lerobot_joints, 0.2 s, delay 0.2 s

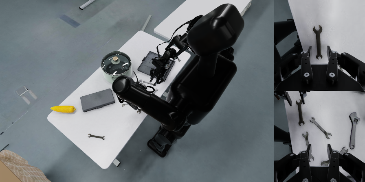R joints 85 -30 -29 98 -101 11 9, 304 -66 94, 10 52 -85, 99 -17 1, 40. L joints -96 10 42 -101 -84 26 2, 256 111 54, 1 -13 -99, 100 -4 1, 41. Camera -53 507 1113, 34 -37 -86, -75 -66 -1
{"right_j1.pos": 84.7, "right_j2.pos": -30.1, "right_j3.pos": -29.3, "right_j4.pos": 98.2, "right_j5.pos": -101.1, "right_j6.pos": 10.9, "right_j7.pos": 9.4, "right_grip.pos": 46, "left_j1.pos": -96.5, "left_j2.pos": 10.5, "left_j3.pos": 42.0, "left_j4.pos": -101.2, "left_j5.pos": -84.2, "left_j6.pos": 25.7, "left_j7.pos": 2.4, "left_grip.pos": 47}

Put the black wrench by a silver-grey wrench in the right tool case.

{"right_j1.pos": 83.5, "right_j2.pos": -20.8, "right_j3.pos": -26.6, "right_j4.pos": 96.2, "right_j5.pos": -98.6, "right_j6.pos": 13.2, "right_j7.pos": 5.6, "right_grip.pos": 47, "left_j1.pos": -101.2, "left_j2.pos": 16.4, "left_j3.pos": 48.1, "left_j4.pos": -104.8, "left_j5.pos": -73.0, "left_j6.pos": 21.2, "left_j7.pos": 7.3, "left_grip.pos": 50}
